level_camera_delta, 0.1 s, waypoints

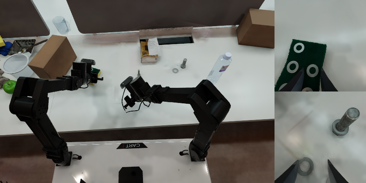R -48 792 428, -43 80 42, 70 0 72, 49. L -274 797 569, 12 72 68, 98 0 -17, 27. Camera 832, -2 87 50, 100 2 0

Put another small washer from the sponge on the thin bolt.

R495505480503498504501 L500501500500500500473
